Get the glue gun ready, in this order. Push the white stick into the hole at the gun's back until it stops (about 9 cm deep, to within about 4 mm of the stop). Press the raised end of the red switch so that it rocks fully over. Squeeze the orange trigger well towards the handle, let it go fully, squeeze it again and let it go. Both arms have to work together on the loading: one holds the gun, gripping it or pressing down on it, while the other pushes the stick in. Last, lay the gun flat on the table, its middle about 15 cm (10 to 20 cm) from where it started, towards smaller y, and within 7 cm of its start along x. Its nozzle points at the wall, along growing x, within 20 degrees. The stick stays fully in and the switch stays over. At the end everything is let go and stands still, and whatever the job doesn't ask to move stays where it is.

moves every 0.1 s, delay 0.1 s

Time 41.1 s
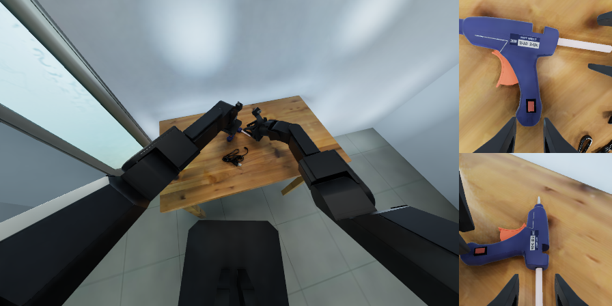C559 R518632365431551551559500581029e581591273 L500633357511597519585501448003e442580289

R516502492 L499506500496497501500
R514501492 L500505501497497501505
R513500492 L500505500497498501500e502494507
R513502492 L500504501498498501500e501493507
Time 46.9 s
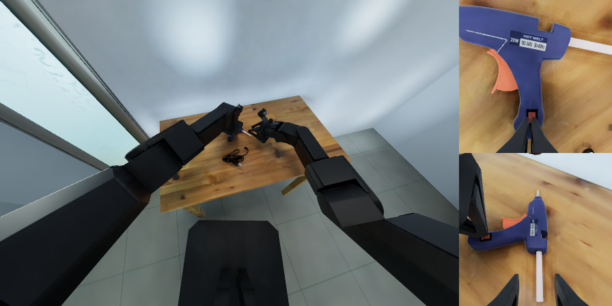C559 R523631362431552551560500580029e584592269 L500638358508599514588500453003e445575294

L504506495
L501512493
L500516492
L499516492
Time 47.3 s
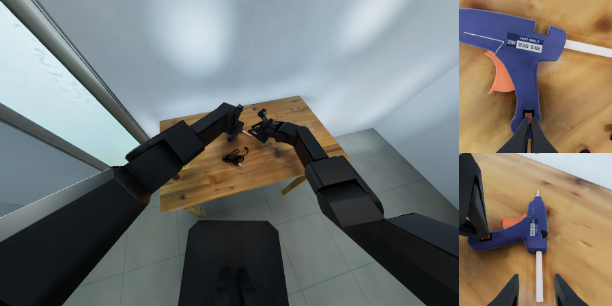C559 R523631362431552551560500580029e584592269 L501638358509598516588500452003e445576294

L498516492
L497517492
L495520490
L494522489497499501500
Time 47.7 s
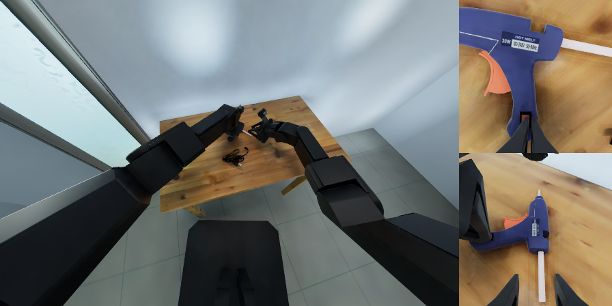C559 R523631362431552551560500580029e584592269 L502639358510598517588500452003e445576294

L493524488496499502500e499504497
L493523487496499502500e499504497
L491522487496499503500
L490522487496499502500
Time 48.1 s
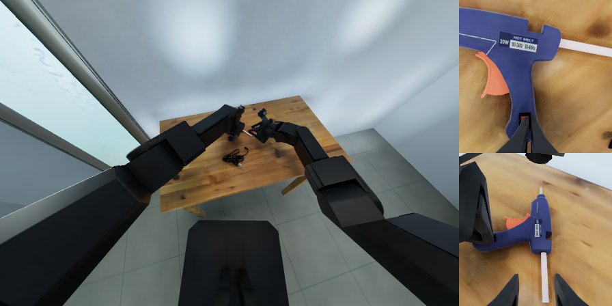C559 R523631362431552551560500580029e584592269 L503639359510598518587500451003e445575294

L491522487496499502500
L491522487496499502500
L492522487496499502500
L491522487496499502500
L491522487496499502500
L491512488496499502500
L492502488496499502500
L495496498501497499540
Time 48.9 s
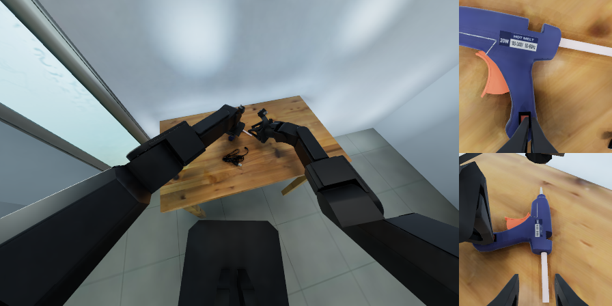C559 R523631362431552551560500580029e584592269 L502639357508598516588500452003e445575294

L496491512508495495540
L495487520510494494540
L494486521510493494535
L493492513506496497524
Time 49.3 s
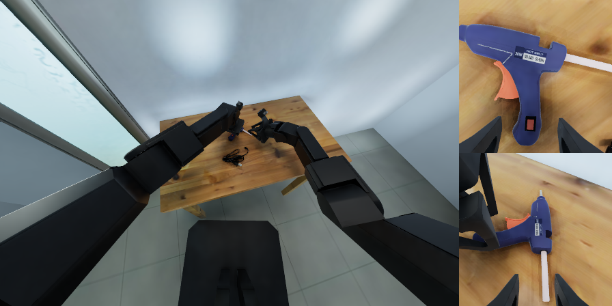C559 R523631362431552551560500580029e584592269 L502635364513595528591499459061e444576294

L495497504502499499510
L495500501
L495500501
L495500501
L495500501
L496500500
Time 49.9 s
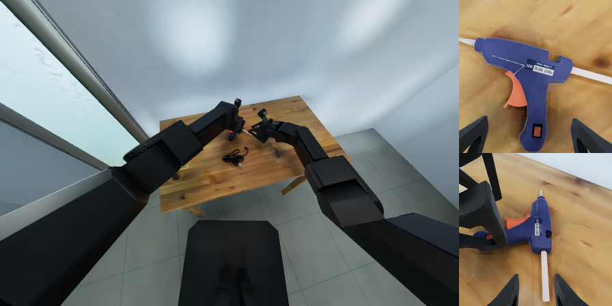C559 R523631362431552551560500580029e584592269 L501634365514595529592499460071e443576294

hold
hold
L500502499
L499503499
